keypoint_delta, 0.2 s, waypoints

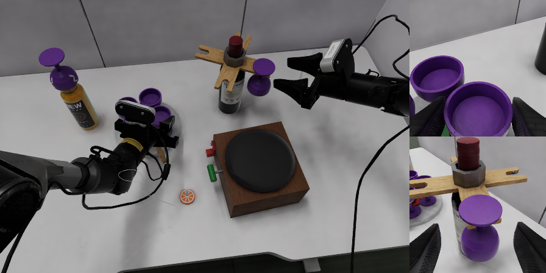R 175 501 455, -82 28 50, 52 0 86, 62. L -109 609 416, 28 42 86, 95 1 -32, 55. Camera 694, 0 86 51, 100 0 0

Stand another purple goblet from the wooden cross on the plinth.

R500500500498500496502500504 L500500500514500495485500505
